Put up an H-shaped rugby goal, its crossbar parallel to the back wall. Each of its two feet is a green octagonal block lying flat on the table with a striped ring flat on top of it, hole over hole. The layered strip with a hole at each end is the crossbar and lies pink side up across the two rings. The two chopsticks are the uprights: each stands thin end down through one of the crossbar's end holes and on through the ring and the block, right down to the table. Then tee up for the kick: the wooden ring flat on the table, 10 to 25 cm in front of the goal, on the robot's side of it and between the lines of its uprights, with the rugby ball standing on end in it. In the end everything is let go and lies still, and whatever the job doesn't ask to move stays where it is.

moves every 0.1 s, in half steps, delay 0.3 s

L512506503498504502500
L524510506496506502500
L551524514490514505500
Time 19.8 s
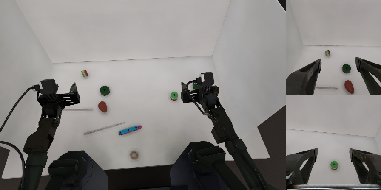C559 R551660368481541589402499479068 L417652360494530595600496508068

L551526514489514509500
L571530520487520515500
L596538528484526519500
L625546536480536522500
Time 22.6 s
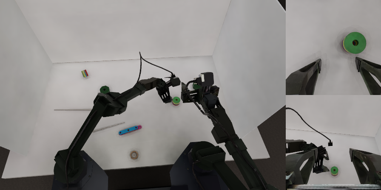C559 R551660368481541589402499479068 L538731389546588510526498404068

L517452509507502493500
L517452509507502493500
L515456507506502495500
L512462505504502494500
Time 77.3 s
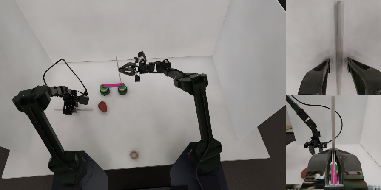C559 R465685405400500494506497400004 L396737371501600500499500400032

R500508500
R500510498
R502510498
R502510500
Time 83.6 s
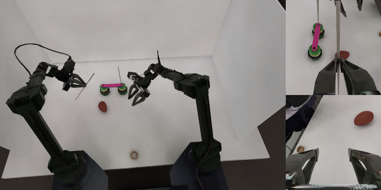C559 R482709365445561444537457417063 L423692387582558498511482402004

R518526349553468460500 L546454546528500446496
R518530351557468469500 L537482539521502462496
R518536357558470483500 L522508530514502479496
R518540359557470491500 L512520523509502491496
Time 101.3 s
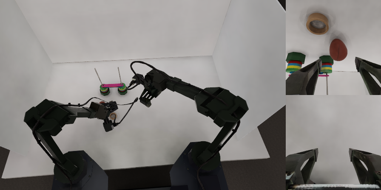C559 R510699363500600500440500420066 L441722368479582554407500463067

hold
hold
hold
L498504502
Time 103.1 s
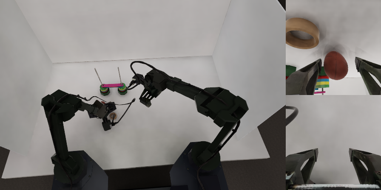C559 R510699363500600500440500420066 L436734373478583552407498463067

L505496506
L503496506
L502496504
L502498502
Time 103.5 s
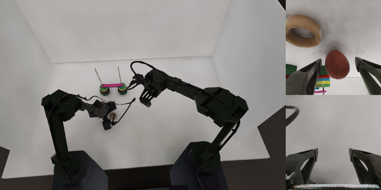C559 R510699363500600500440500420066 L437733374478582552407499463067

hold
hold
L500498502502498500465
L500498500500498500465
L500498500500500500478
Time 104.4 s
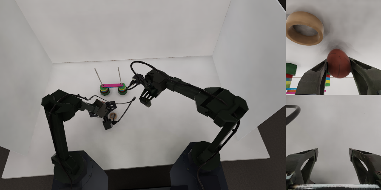C559 R510699363500600500440500420066 L437733374478582553408500462037

L502492498500500500505
L500482498
L502456494500498500500
L503436490498494502500
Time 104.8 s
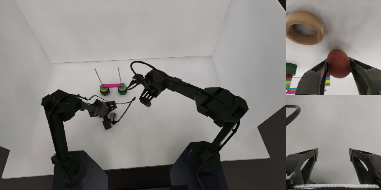C559 R510699363500600500440500420066 L437733374478582553408499462037

L508428475492480503500
L512450473490478501500
L519450459484470503500
L523450444468452503500
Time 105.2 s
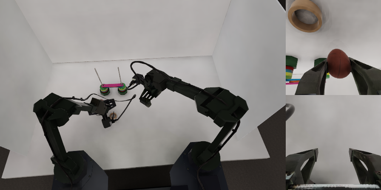C559 R510699363500600500440500420066 L437727374476582552408498462037

L532450426454438504500
L538462425442434495500
L540468433435438485500
L536482447432444470500
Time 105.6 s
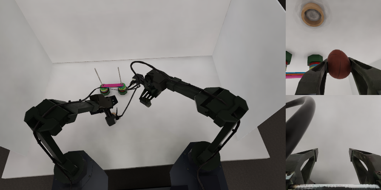C559 R510699363500600500440500420066 L438716366462587532419486443037

L529486460433446460500
L530490476440452445500
L532494483445456435500
L533498495458460426500
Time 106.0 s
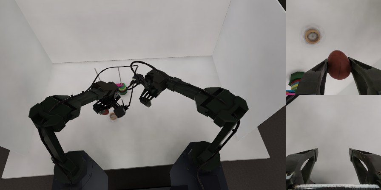C559 R510699363500600500440500420066 L445711355468593484440467427037

L532502503466462421500
L531506515479464414500
L530508523487464413500
L524514528497464417500
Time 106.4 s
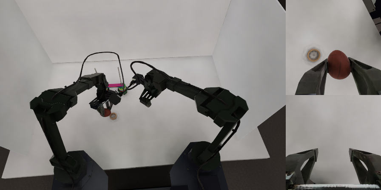C559 R510699363500600500440500420066 L450711351512587452445465424037

L522522526500468424500
L518532522501474442500
L513540515499480458500
L508544505498488478500
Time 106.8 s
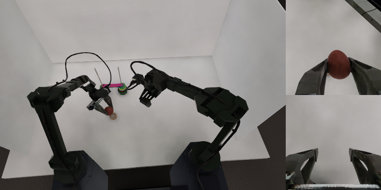C559 R510699363500600500440500420066 L454713356560565454447490416037

L504544498497492490500
L500534498
L500524498
L500510500
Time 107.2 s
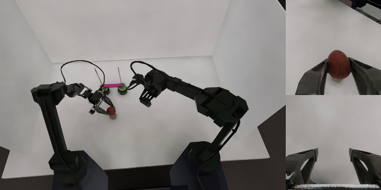C559 R510699363500600500440500420066 L456720359577550461454502411037

L498504498
hold
hold
hold
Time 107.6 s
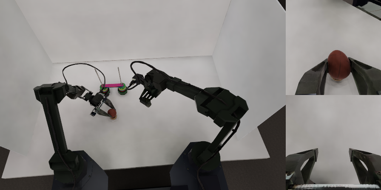C559 R510699363500600500440500420066 L457724358578549461455501411037

L498502500
L500506500
L500514498
L500518498
L500516500
L500512500
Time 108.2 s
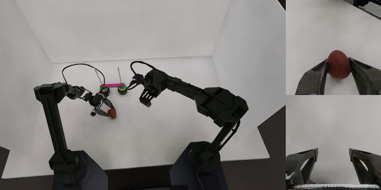C559 R510699363500600500440500420066 L456725358579549462456502410037

L500508500
L500504502
hold
hold
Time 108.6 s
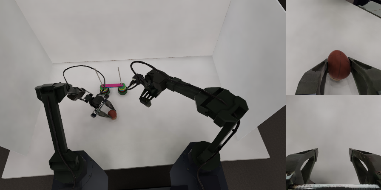C559 R510699363500600500440500420066 L457727358579548462456501410037

hold
L500502502500502500527
L500500502500502500527
L502500500500500500517
L500498500
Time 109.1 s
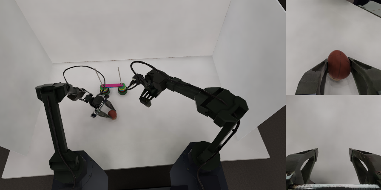C559 R510699363500600500440500420066 L457728358579548462456501410042

hold
hold
hold
L494492502
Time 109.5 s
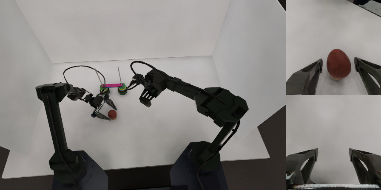C559 R510699363500600500440500420066 L456728358579548462456501410063

L489484507
L473464514
L458444523
L436424525
L418414523
L407424514
L403436506
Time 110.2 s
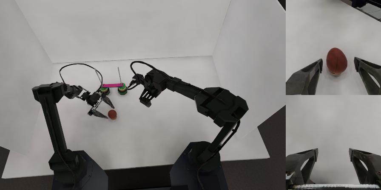C559 R510699363500600500440500420066 L452723359579548461455500411063

L424460502
L444476501
L472486502
L490490503
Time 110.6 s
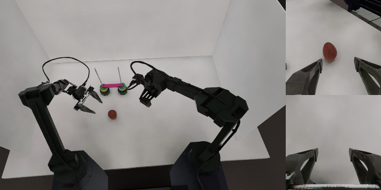C559 R510699363500600500440500420066 L436712361579547461456501410063

L498492504
L500492504
L500492504
L500494504
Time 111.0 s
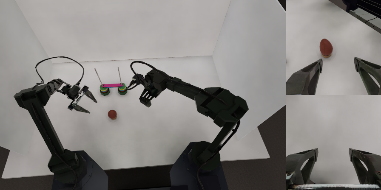C559 R510699363500600500440500420066 L431710361579547461456500410063

L500496504
hold
hold
hold
hold
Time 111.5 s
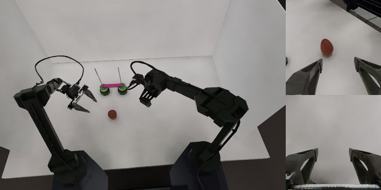C559 R510699363500600500440500420066 L431709361579548462456501410063

hold
hold
hold
hold
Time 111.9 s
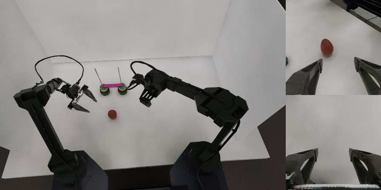C559 R510699363500600500440500420066 L431709362579548462456501410063

hold
hold
hold
hold
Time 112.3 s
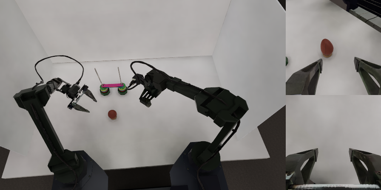C559 R510699363500600500440500420066 L431709362579548462456501410063

hold
hold
hold
hold
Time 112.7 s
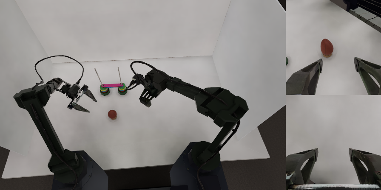C559 R510699363500600500440500420066 L431709362579548462456501410063

done
